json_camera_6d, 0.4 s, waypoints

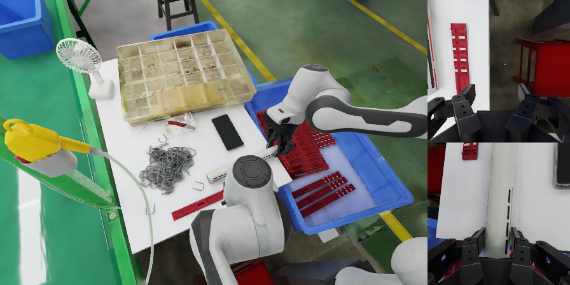R 227 29 839, -20 74 64, -44 -65 62, 34. L 68 206 677, 0 47 88, 42 80 -43, 62. Camera 774, 0 -50 -87
{"right": {"position": [0.227, 0.029, 0.839], "rotation": [-0.876, 0.157, -0.456, -0.440, -0.650, 0.620], "gripper": 0.034}, "left": {"position": [0.068, 0.206, 0.677], "rotation": [0.906, -0.372, 0.201, 0.423, 0.798, -0.430], "gripper": 0.062}}

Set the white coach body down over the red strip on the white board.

{"right": {"position": [0.226, 0.030, 0.839], "rotation": [-0.877, 0.158, -0.454, -0.438, -0.652, 0.619], "gripper": 0.000}, "left": {"position": [0.066, 0.202, 0.680], "rotation": [0.915, -0.350, 0.199, 0.403, 0.798, -0.448], "gripper": 0.062}}
